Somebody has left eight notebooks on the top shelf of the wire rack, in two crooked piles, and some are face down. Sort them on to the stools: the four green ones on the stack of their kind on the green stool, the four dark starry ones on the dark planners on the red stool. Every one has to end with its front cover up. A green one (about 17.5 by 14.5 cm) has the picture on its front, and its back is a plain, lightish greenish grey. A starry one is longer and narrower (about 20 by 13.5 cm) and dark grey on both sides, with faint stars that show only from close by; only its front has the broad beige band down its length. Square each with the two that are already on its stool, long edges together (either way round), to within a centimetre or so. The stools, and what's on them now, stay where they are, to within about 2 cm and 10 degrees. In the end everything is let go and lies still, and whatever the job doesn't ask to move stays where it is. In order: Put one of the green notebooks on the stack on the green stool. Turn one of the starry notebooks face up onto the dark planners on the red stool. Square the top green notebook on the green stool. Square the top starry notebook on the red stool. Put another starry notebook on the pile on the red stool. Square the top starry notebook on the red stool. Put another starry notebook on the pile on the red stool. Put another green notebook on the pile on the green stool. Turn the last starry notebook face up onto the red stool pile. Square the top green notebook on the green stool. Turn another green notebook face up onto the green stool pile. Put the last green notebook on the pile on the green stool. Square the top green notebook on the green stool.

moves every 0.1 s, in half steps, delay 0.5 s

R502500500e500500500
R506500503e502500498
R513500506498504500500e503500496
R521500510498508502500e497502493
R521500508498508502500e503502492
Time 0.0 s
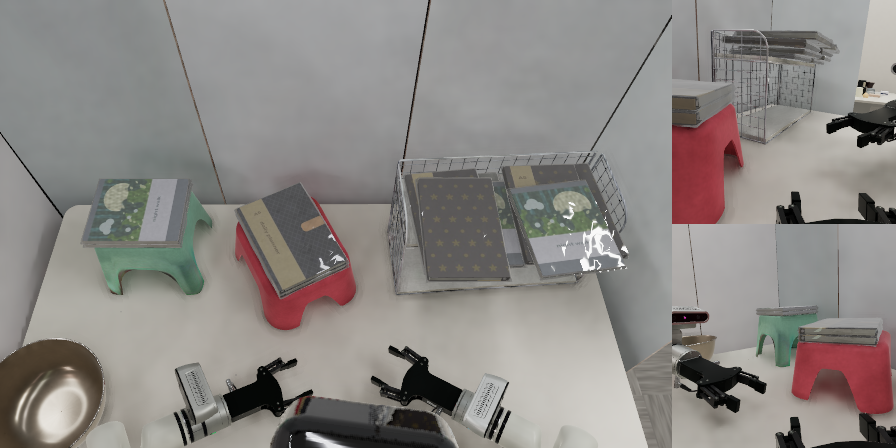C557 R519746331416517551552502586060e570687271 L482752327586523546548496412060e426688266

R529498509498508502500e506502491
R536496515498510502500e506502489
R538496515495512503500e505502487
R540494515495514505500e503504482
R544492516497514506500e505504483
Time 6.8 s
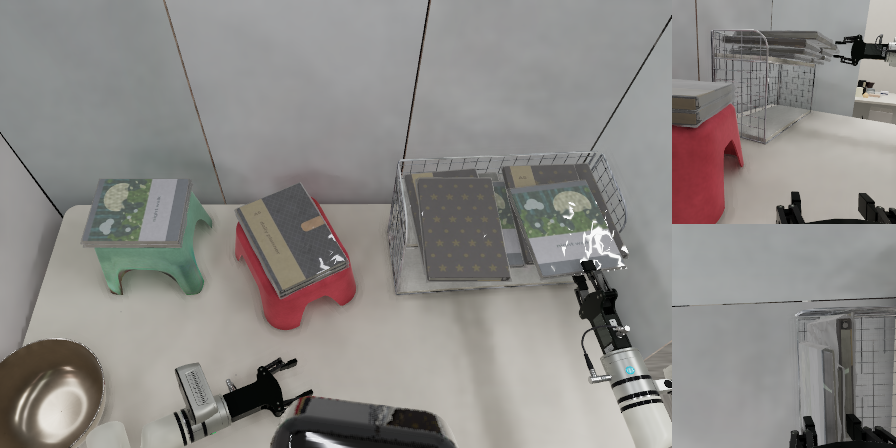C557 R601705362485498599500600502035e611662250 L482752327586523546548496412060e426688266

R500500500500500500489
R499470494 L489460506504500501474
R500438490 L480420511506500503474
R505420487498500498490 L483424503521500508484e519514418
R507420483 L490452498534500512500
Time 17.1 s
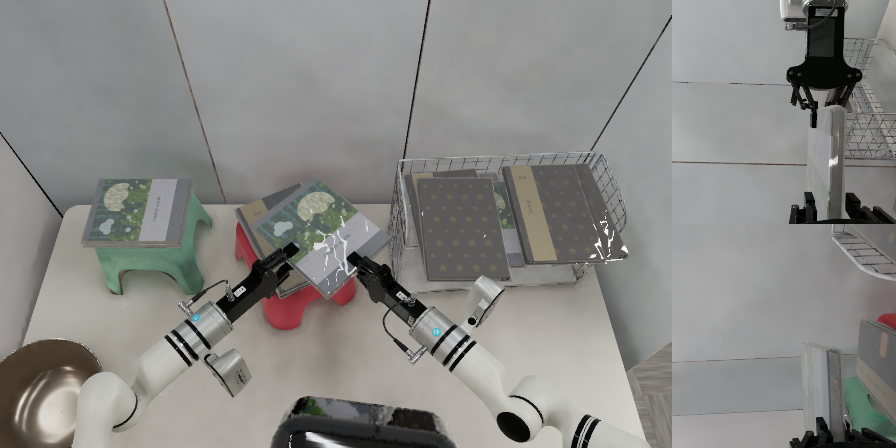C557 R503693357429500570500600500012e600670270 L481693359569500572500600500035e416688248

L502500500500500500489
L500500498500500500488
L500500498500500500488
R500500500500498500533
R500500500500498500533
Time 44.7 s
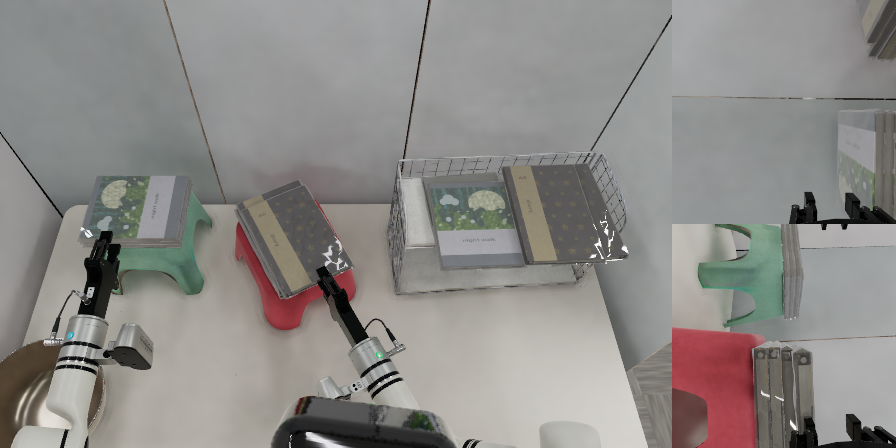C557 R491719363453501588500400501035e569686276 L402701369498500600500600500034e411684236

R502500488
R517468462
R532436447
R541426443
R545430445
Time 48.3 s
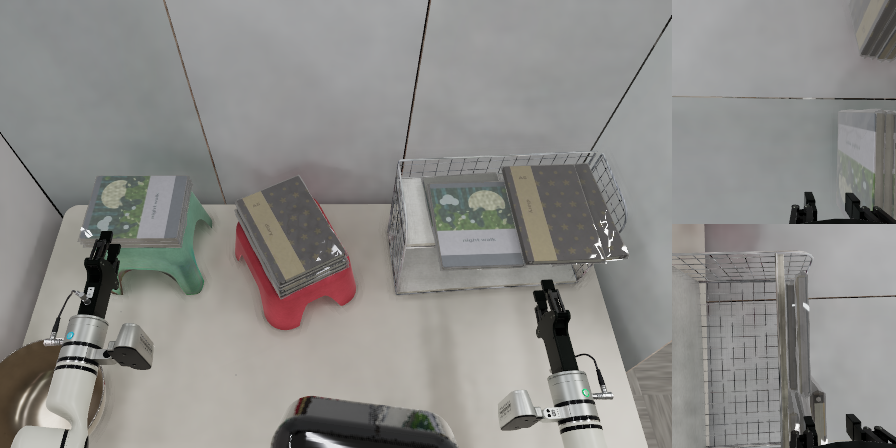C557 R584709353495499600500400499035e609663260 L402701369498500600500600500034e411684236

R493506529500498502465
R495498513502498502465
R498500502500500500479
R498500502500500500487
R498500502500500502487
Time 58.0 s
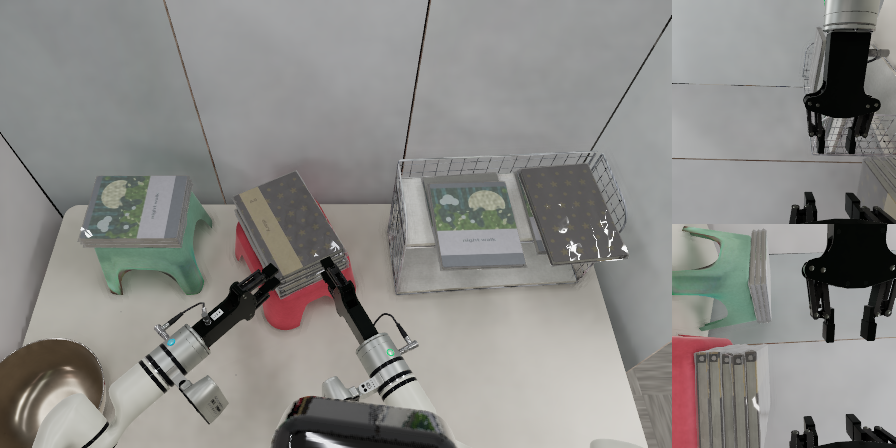C557 R494700355452501588500400501035e582684270 L473693349569500572500600500034e394673246

hold
hold
hold
hold
hold
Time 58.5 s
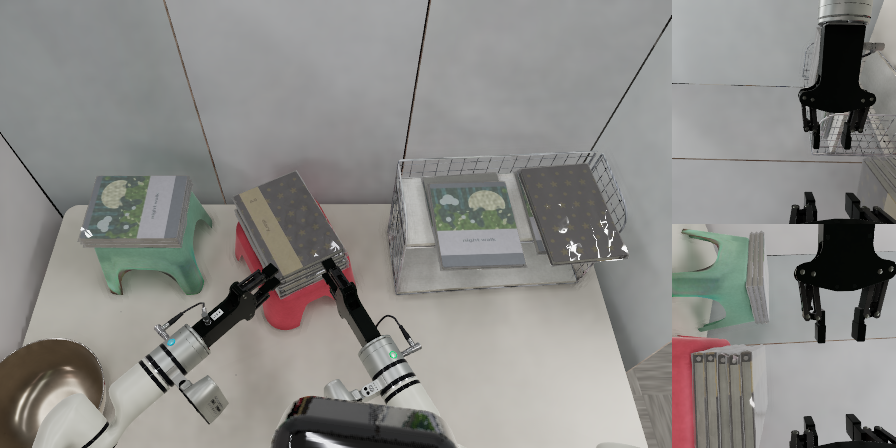C557 R494698354452501588500400501035e583683269 L473693349569500572500600500034e394673246

hold
R529514507498508500500e505500495
R608544522496526499500e525492484
R700574529494544499500e548482470
R761572518499554496500e562472461
R768546492505550495500e563466457
R726516475511538496500e554466461
R645502474509524494500e533476476
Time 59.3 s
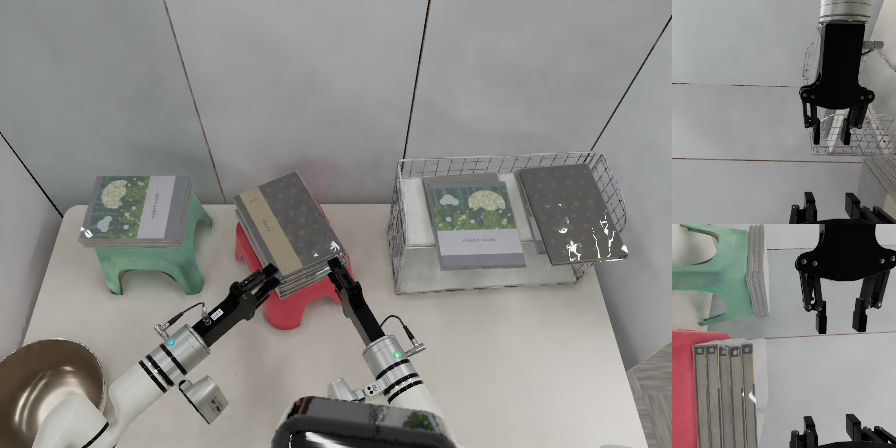C557 R503702356459502591501400503035e586682266 L473693349569500572500600500034e394673246

R557498488503510494500e514490490
R509500498
hold
hold
hold
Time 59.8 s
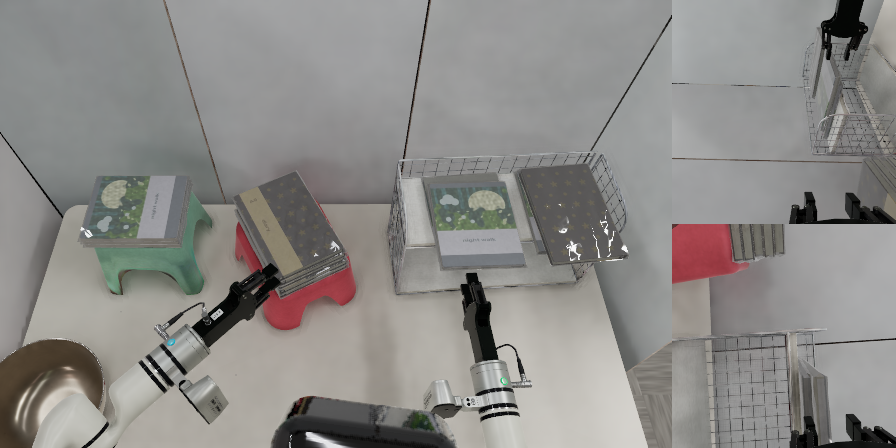C557 R560712355496498600500400499035e597677259 L473693349569500572500600500034e394673246

R499500518
R499500536500498500500
R498498546
R498498546e490506512
R498498546e488508510
R494504542
R495502528500498502466
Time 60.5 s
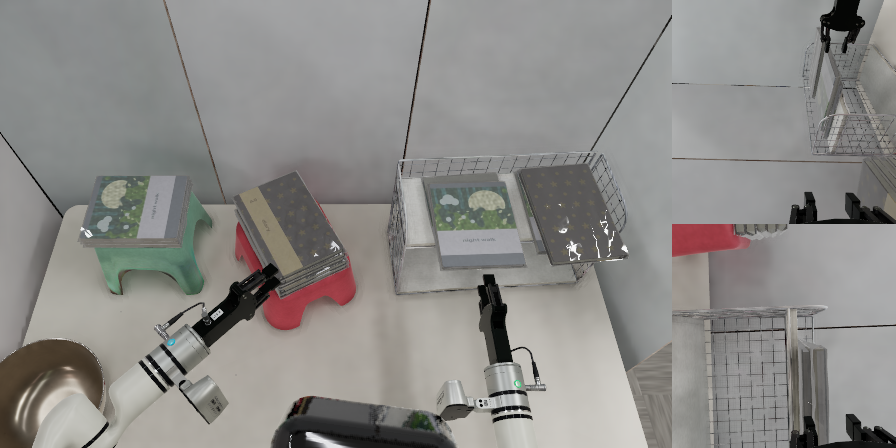C557 R561712359496499600500400499035e598676260 L473693349569500572500600500034e394673246

R496498509502498502466
R500500502500498500479
R500500502500500500489
R498498502500500500489
R498498502500500500489
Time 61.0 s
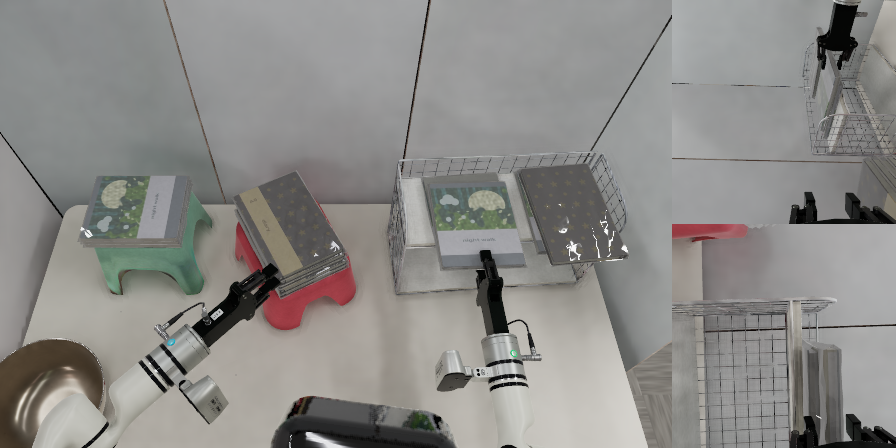C557 R561711368496499600500400499022e596676263 L473693349569500572500600500034e394673246

R499460496
R500422490
R507404485500500500490
R509408483
R508444491
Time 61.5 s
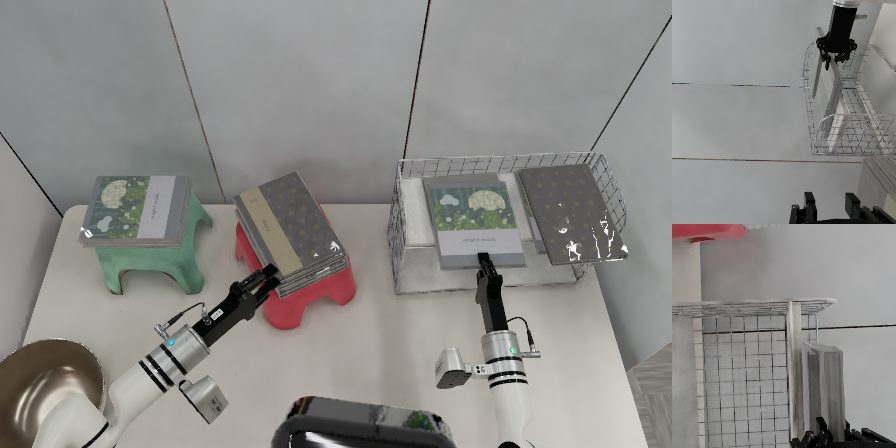C557 R561712368495499600500400499012e598675263 L473693349569500572500600500034e394673246

R507484497
R504502499
hold
hold
hold
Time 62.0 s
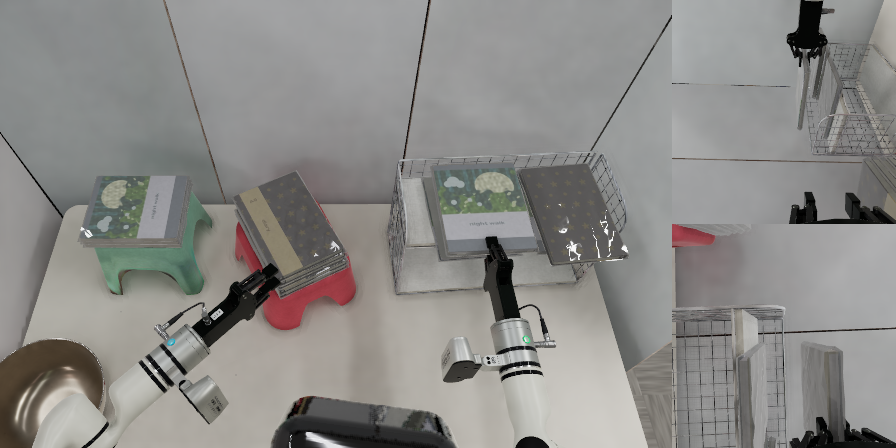C557 R561692366495499600500400499012e605668261 L473693349569500572500600500034e394673246

hold
R483494503500494502490e501496506
R433486508503478505490e500494522
R370476509509458506490e496492546
R328476497509442504490e490488563
R313486480506434501490e487482571
R321502465503434496490e485478570
R349516458499442492490e482478564
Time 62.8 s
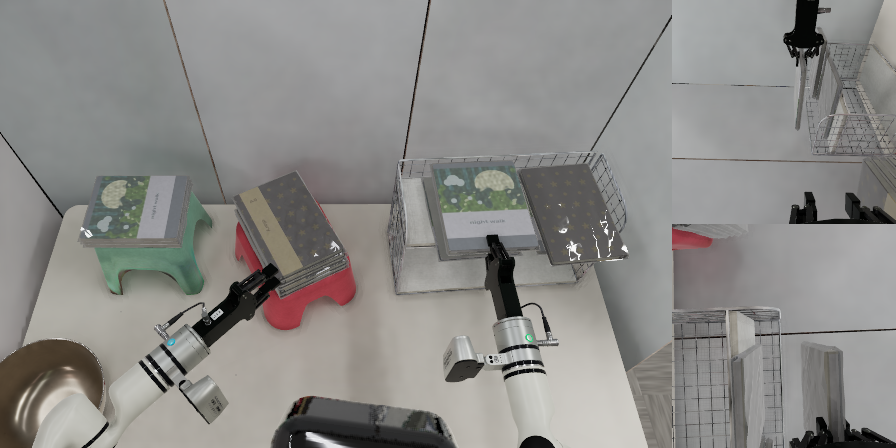C557 R551691366484498599503400498012e605666265 L473693349569500572500600500034e394673246

R390520459498454489490e485480550
R436514474498472491490e490484531
R477506492501490494490e497492514
R496500499
hold
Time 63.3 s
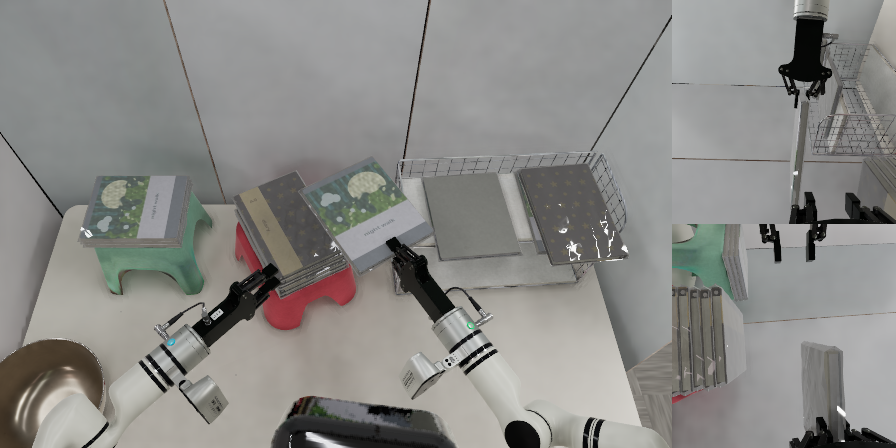C557 R512692359438497578504400499012e603663277 L473693349569500572500600500034e394673246

hold
hold
L512502512
L524502527
L519500520
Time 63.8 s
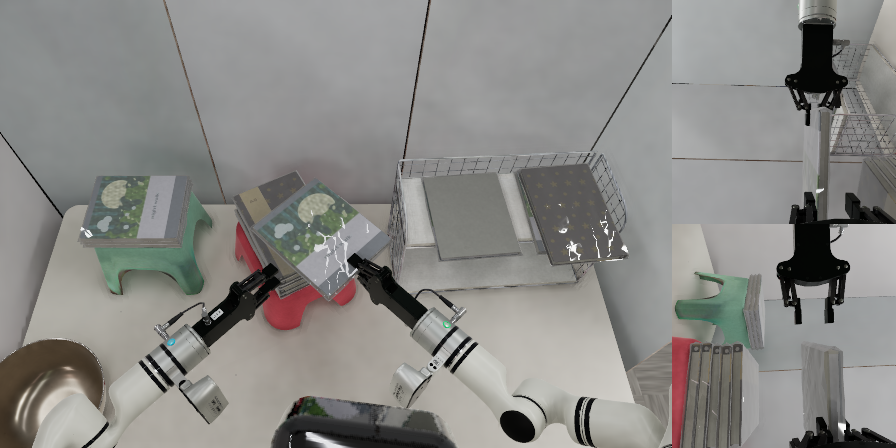C557 R503694356429500570500400500012e601661282 L473693349569500572500600500034e395673247

Re503512482 L517498517
Re504514480 L519500520
R500506498 L521498520
L512500512
R500496502 L508500510
L508500510
Re501512484 L510498510
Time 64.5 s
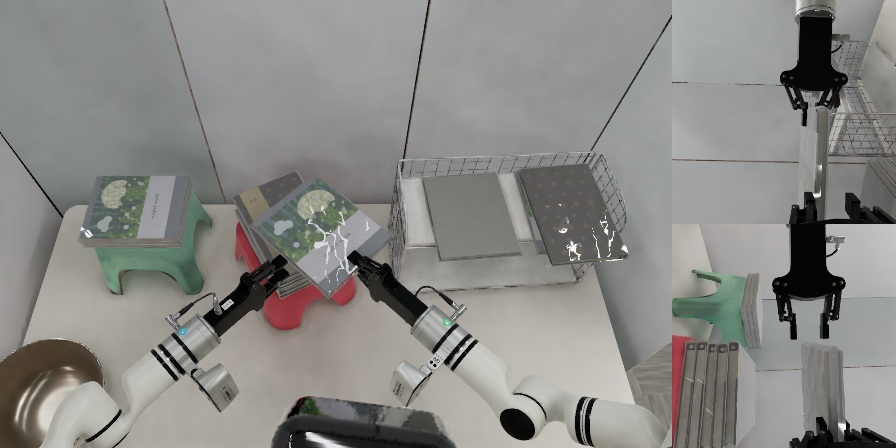C557 R504693356429500570500400500012e601662281 L478694355569500572500600500034e396675251

Re501512484 L510500510
R500504498 L510500510
L510500510
L507498507
L503500505500500500465
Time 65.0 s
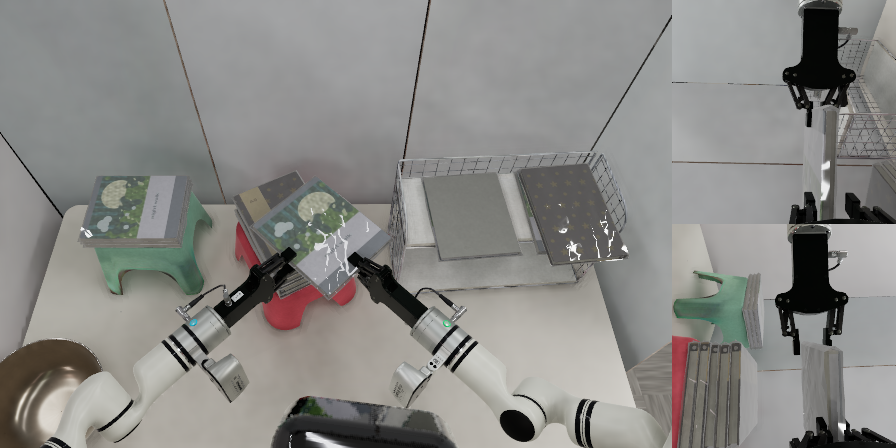C557 R504693356429500570500400499012e601663280 L480694357569500572500600500034e398676254

L502500502500500500465
L502500500500500500479
L500502500500500500488
L500502500500500500488
L500502500500500500488
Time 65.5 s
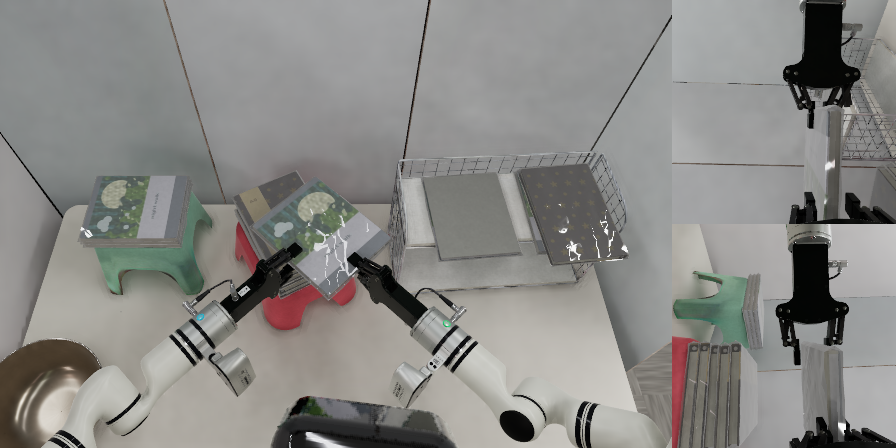C557 R503693356429500570500400500012e602664279 L482694359569500572500600500021e399677256

R500498502500500500527
R500498502500500500527
R500500500500500500521
R497506495498500500505 L502494498
R499506496 L502494498
R498504498 L502496498
hold
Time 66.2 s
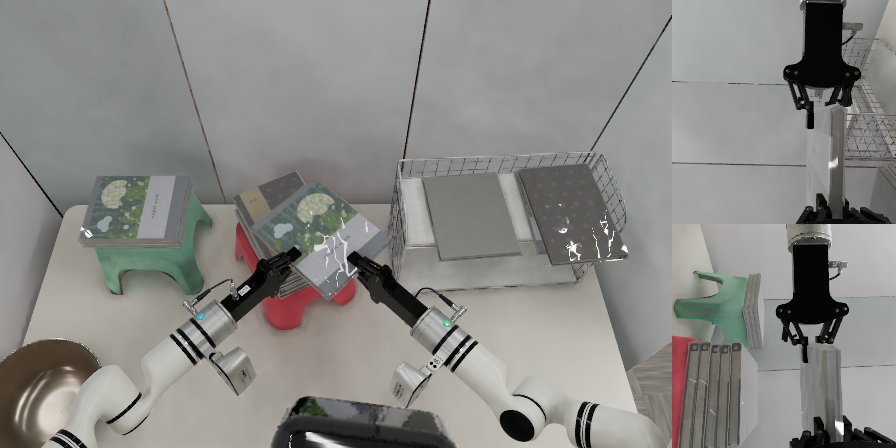C557 R504693357429499571500400499033e602664278 L482694359569500572500600500012e399677256

hold
hold
hold
hold
L470502521500492500490e502502498
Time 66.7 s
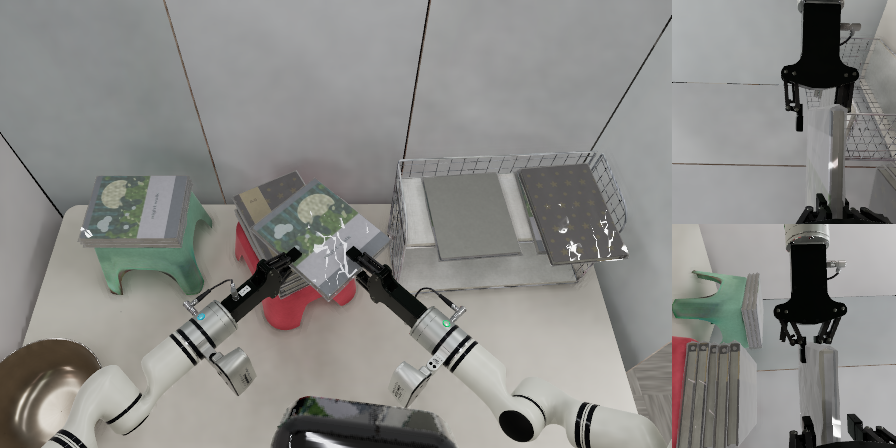C557 R503693356429500571500400500037e602664278 L482694359569500572500600500012e400678256

L392514568502468498490e510508490
L291536608502438498490e520518481
L210558603497418495490e527522474
L182572559495414495490e529522473
L214576508494424497490e527520476
L316556484494450497490e519512485
L433522490496480497490e507506493
L492502499
hold
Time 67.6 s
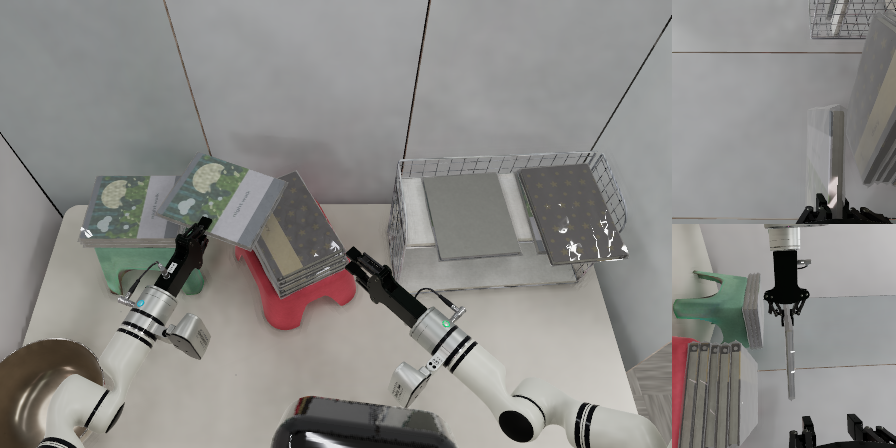C557 R503693356429500571500400500037e601664278 L425703380521498598499600502012e404681252

hold
hold
R530508514498506500500e507496493
R612528543495526503500e521492473
R722550565495548503500e536486446
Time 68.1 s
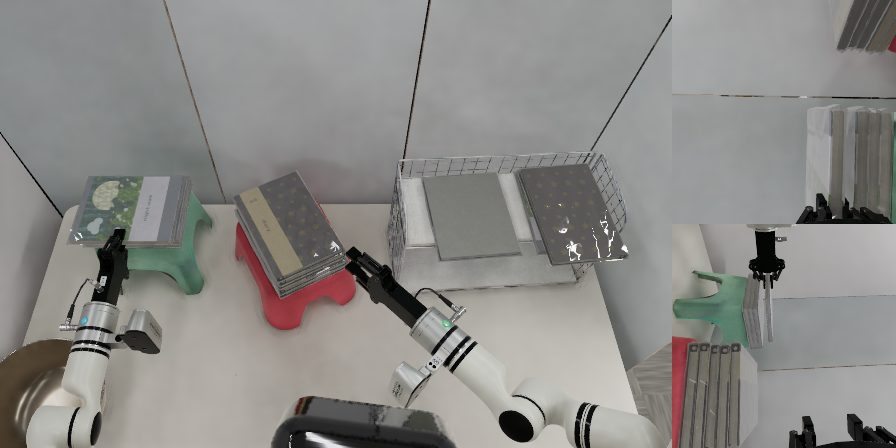C557 R503693356429500571500400500037e602664277 L402710378499501600500600499012e407683250

R808560551496562501500e547478421
R702534521498538498500e530482447
R712520488501536494500e529478442
R778504458505546497500e533468423
R708512463501534492500e524474445
R658490446503522492500e517474452
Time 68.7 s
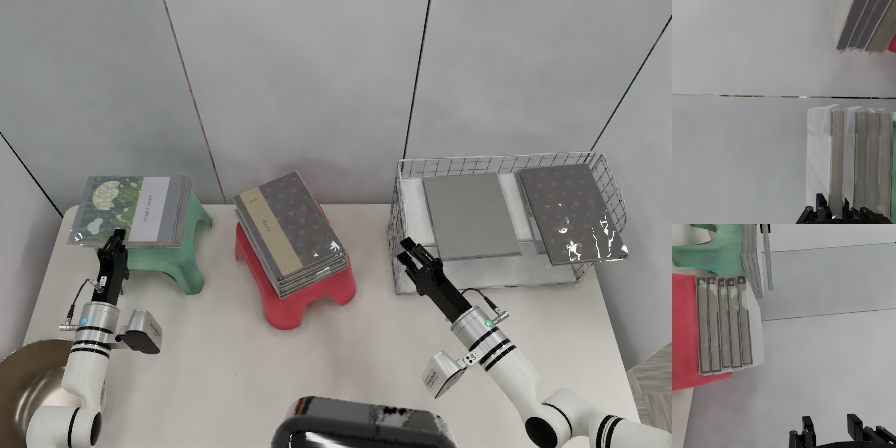C557 R543701366453500588506400503037e607662270 L402710378499501600500600499012e407683250

R663476430505522495500e516472448
R642486437502520490500e512474455
R549490475501506496500e505488485
R509496496
hold
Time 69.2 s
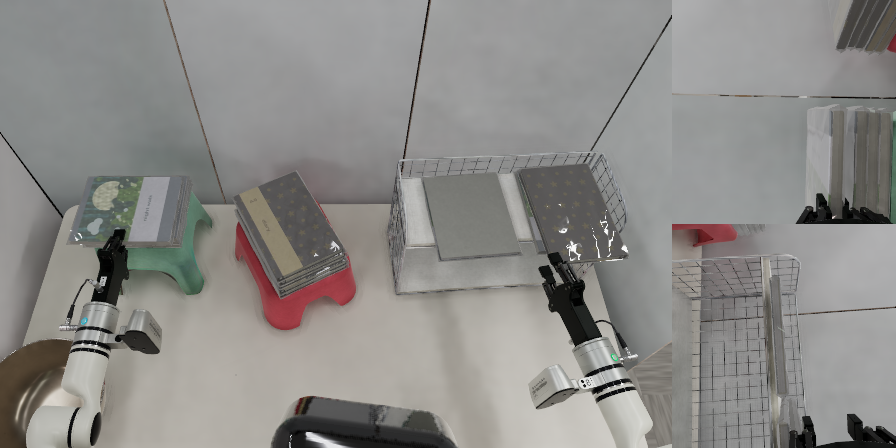C557 R592702359479498598505400499037e613657255 L402710378499501600500600499012e407683250

hold
hold
R497514514 L502510498
R495528530 L505520497
R491534537 L508520499
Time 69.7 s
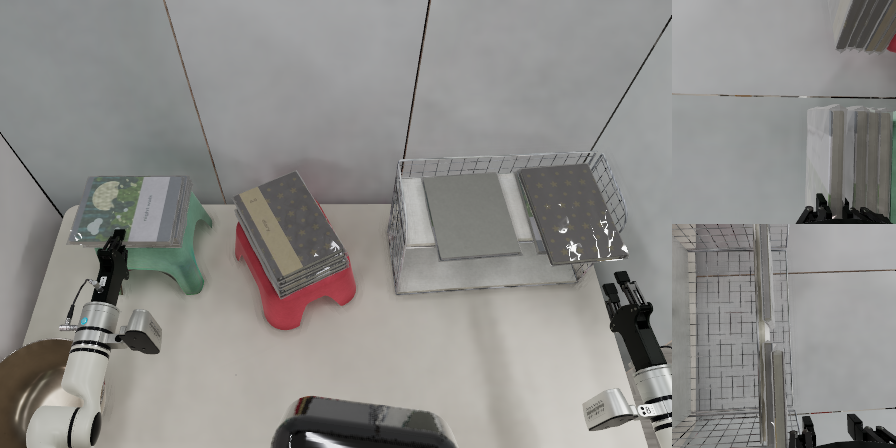C557 R610700351488498599501400498037e614655250 L402710378499501600500600499012e407683250

R489534537 L508514503
R489532539 L506504503
R486530540 L506500503
R486524542 L506500501
R487516546 L506500501
R489506549 L506500501
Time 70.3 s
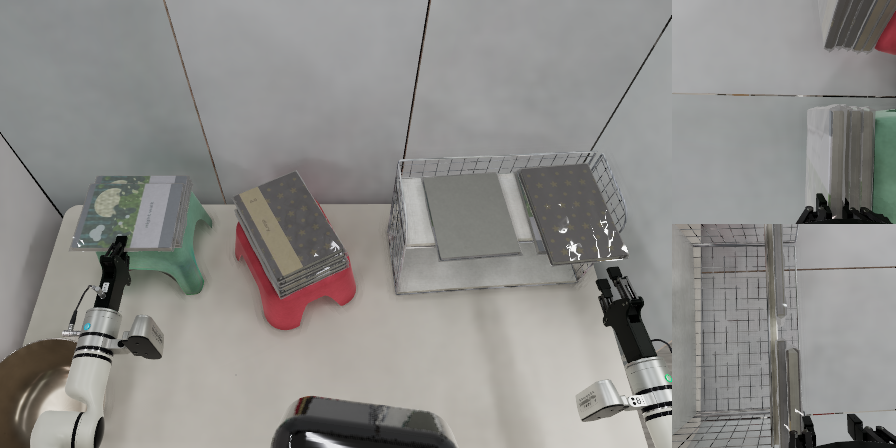C557 R610707358489499599500400499037e611661256 L402715377498501600500600499012e408684251

R487502550 L504500501
R490500531500500500463 L504500501500502500523
R494498511500500500463 L502500500500500500523
R500500502500500500476 L500500502502500502519
R502500500500500500487
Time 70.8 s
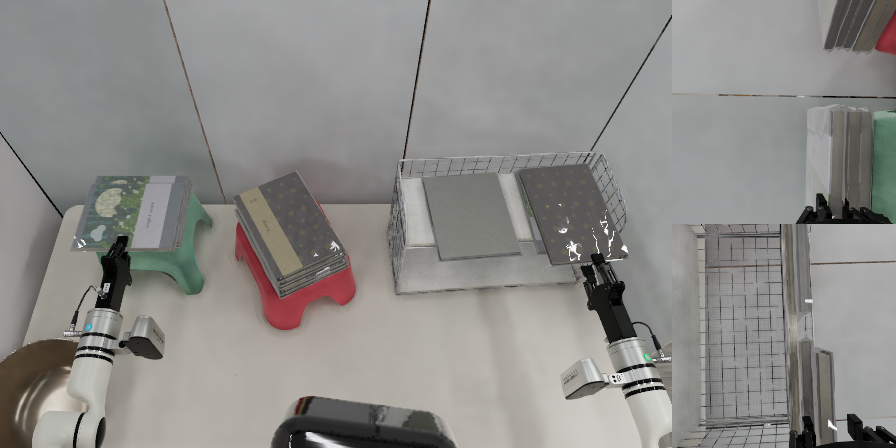C557 R608712368488499599501400499037e606667263 L402715378498501600500600499012e408684252

R502500500500500500487
R500500500500500500487
hold
R500470498 L501500486
R501440494498500500490 L499500473
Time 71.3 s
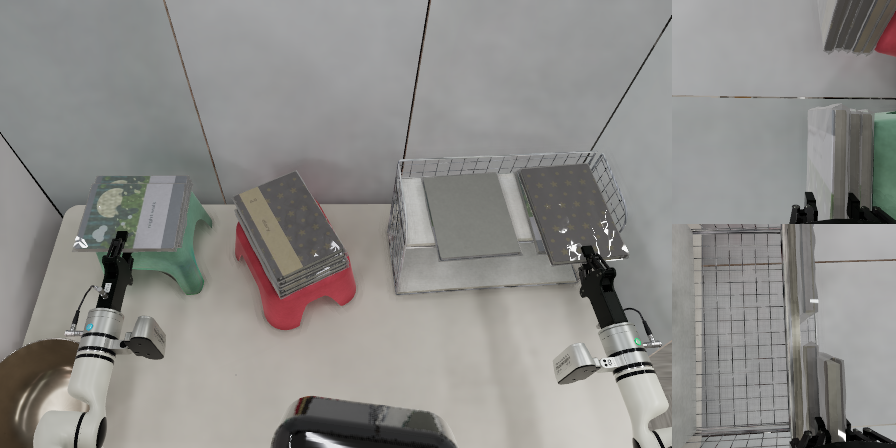C557 R607712372488499599501400499015e606666265 L402715378499501600500600499034e408684251

R508420491 L496504465
R515444495 L496502477
R509448496503500486490 L495488483
R503434494502500476490 L495472481
R505418495504500476490 L492470478498498500500
R507422493505500474490 L489488494
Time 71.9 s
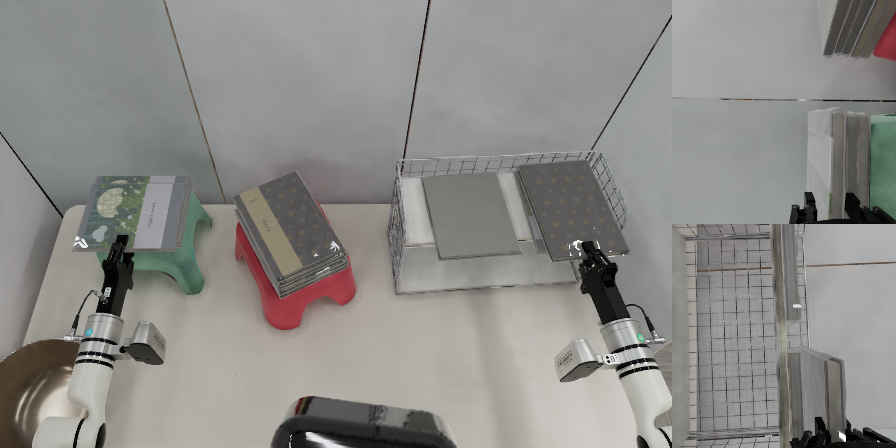C557 R606703371488500599501400500015e611659262 L403714374499500600500600500034e408684248

R505422493505500474490 L490500508
R505424493504500476490 L495502515
R505454495509500441490 L498498520
R502482498514500403490 L498500524
R500496500515500397490 L499500526
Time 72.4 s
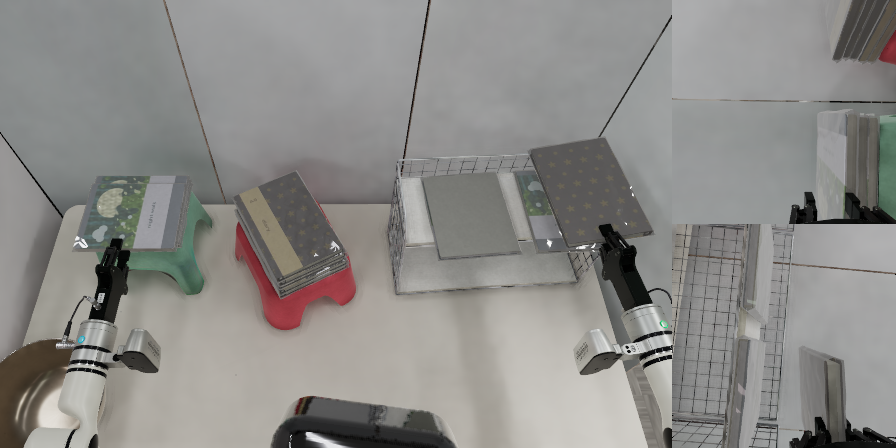C557 R607687370488501599480402499015e618645257 L403709371499501600500600499034e407683243

R498492500515498399490 L499500526
R500494500515500397490 L499500526
R500494500515500397490 L499500526
R498494500515500399490 L499498508
R498494500515500399490 L498498489
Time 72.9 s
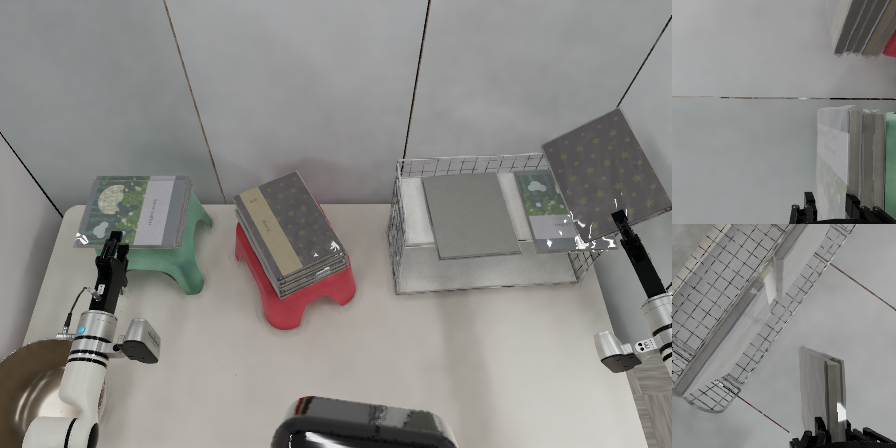C557 R607680369488501599425434491015e619638253 L402709375499501600500600499034e407683246

R496494499513498409490 L497484473
R496494499510498425490 L496470469
R500492500509500439490 L491468470
R498492500506500469490 L491486480
R496494499507500475490 L493490484
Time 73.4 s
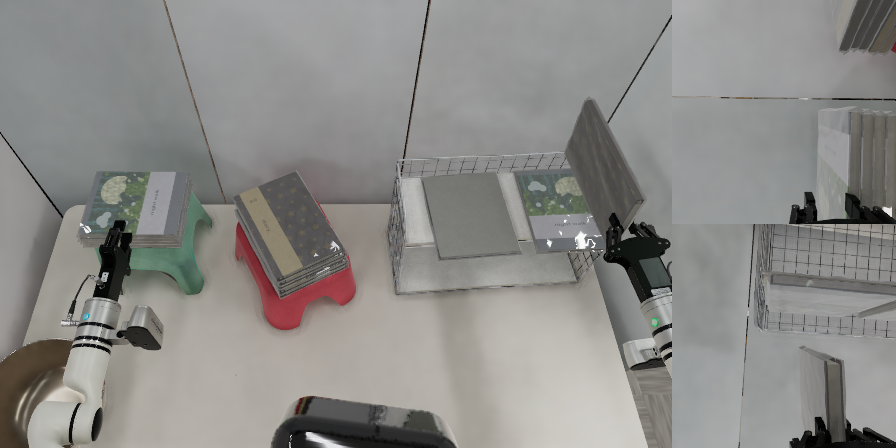C557 R608680369488500599405530489015e619640251 L403709379499501600500600499034e406683249

R498492502508500465490 L495486485
R500492500505500470490 L493484484
R500492500504500476490 L492490486
R498492500504498478490 L494492489
R498490502506498481490 L496492491
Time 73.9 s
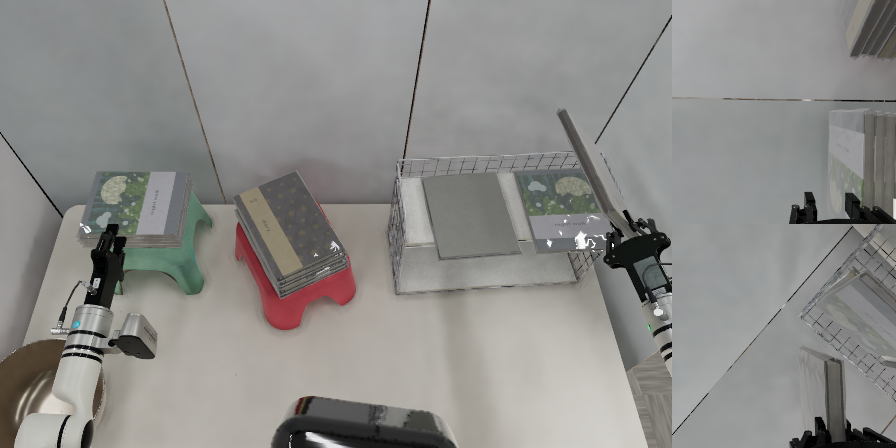C557 R608680369488501599432573491015e619641250 L403703373499501600500600499034e405682242

R502492502506500481490 L496492491
R500490502505500483490 L494492491
R500492500505500485490 L494494491
R500492500508500447490 L495498493
R500492500513500405490 L494500497
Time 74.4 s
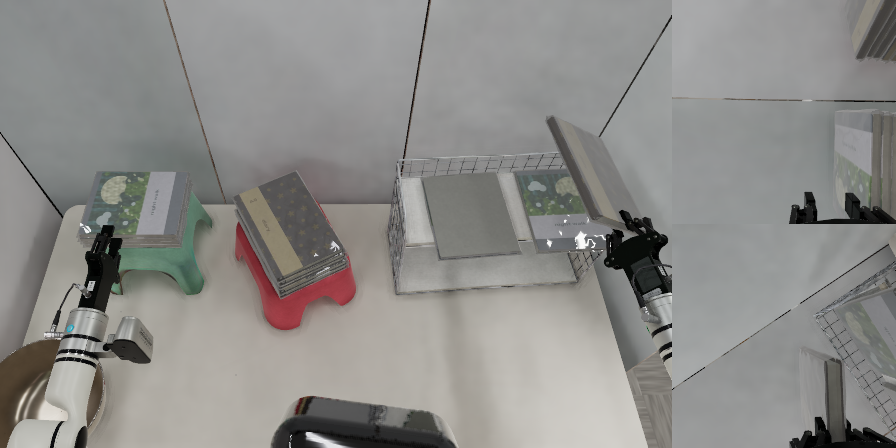C557 R607680369487501599451587493015e619642249 L403699371499501600500600499034e405681238

R496492499510500445490 L494502499
R496496499503500492490 L496500499
R498494500 L496500499
R498490500 L496500499
R498490500
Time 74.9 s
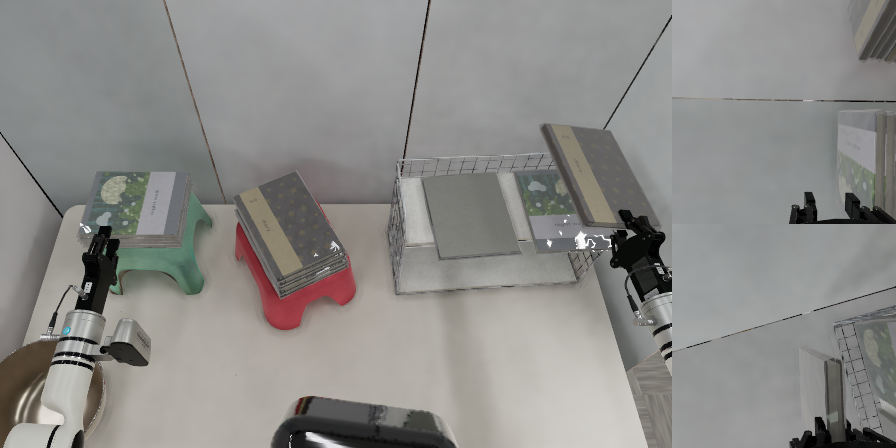C557 R608679369488501599496600499015e618643248 L403698369499501600500600499034e405680236

R498490502
R498492502
R498496500
hold
hold
hold
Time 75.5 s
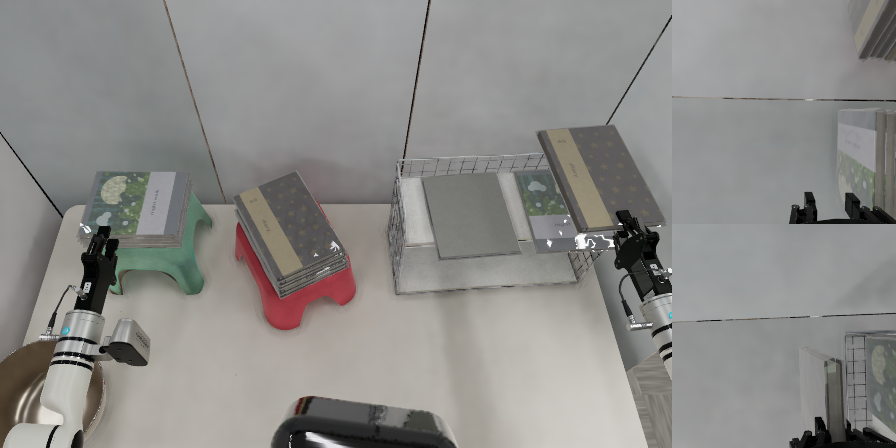C557 R608679369488501599499600499015e618644247 L402698369499501600500600499034e405680236

hold
R495500503e499502504
R480504511502498502490e498512510
R458510519505498505490e494526521
R436516527507496507490e488540532
R414516535508496512490e482550543
R391518539508494510490e474558552
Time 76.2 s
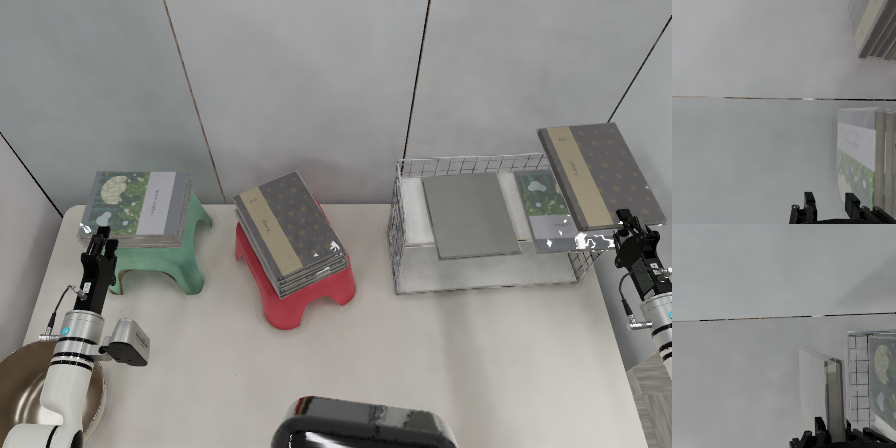C557 R607679369488500599499600500015e617646249 L402698369499501600500600499034e405680236

R369522539508492514490e464562561
R347522537506490513490e455564567
R331526532502488511490e446560571
R315524523501486508490e436556574
R301524510499484506490e428550572
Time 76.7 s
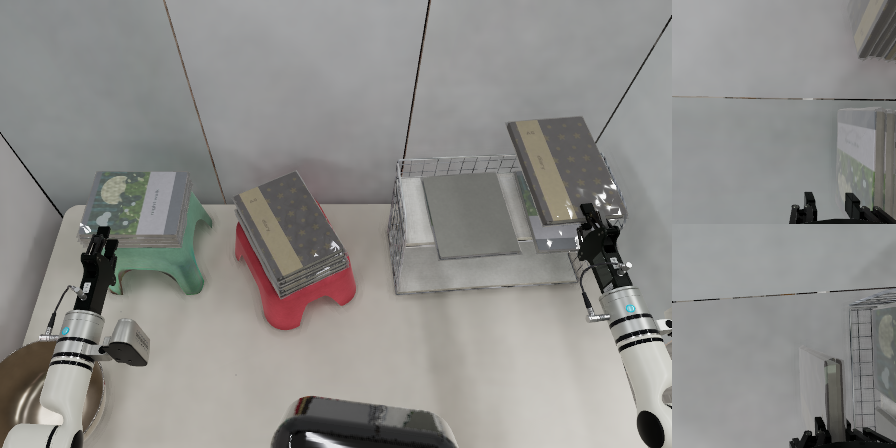C557 R590683376486494599495600505015e613655256 L402698369499501600500600499034e405680236

R296522495496480501490e422542569
R296522479494478497490e422534561
R305518466494478497490e421528555
R317516454495478495490e423522545
R342512451496478491490e432514536
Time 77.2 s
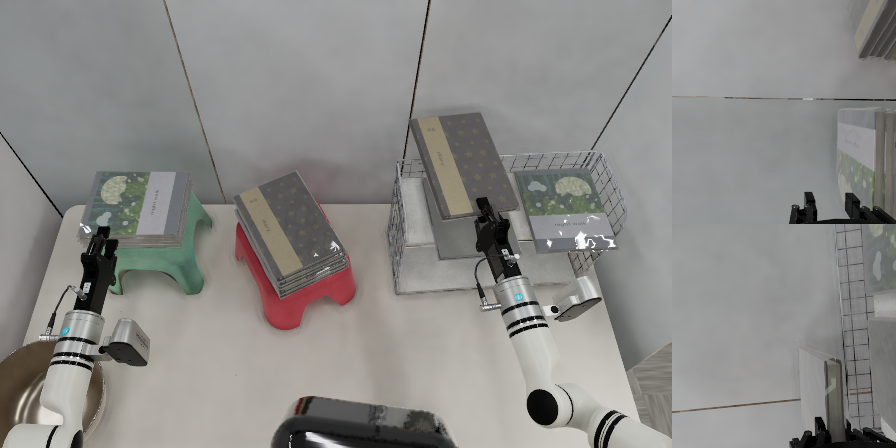C557 R547691382476491597490599506015e600668272 L402698369499501600500600499034e405680236

R371510452498480491490e444510526
R404506460499484494490e456506518
R442504473499490496490e473504511
R477502490e489500504
R492500497
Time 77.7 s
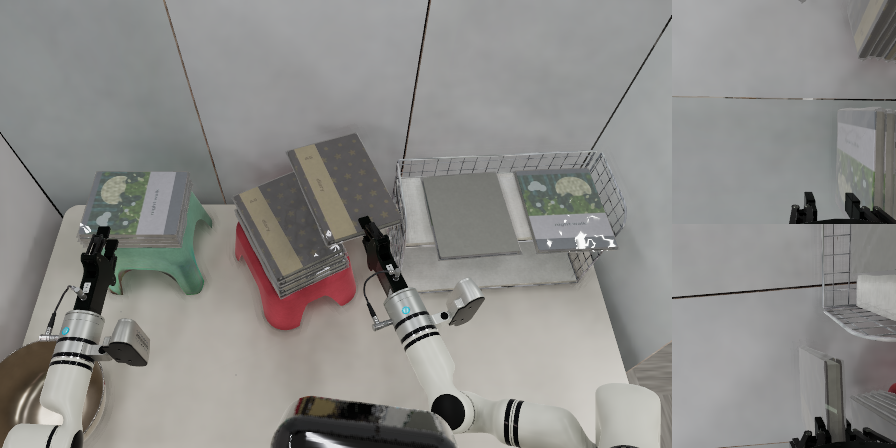C557 R501697373459499591497600500015e583675285 L402698369499501600500600499034e405680236

R494500497
R494500497
R494500497
R494498499
R496500499
